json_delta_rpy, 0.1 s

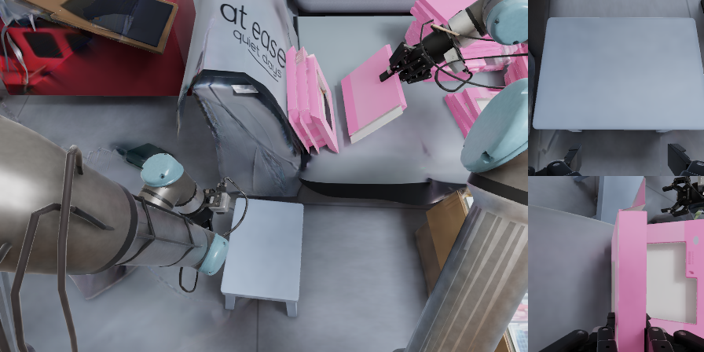R 778 -284 149, -1 66 -75, 0 75 66, 27. L 451 170 -94, -2 -26 -97, -100 9 0, 88. Camera 108 29 758, 52 2 -86, 1 -100 -1

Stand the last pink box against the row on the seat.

{"right": {"position": {"x": -0.6, "y": -0.1, "z": 0.1}}}
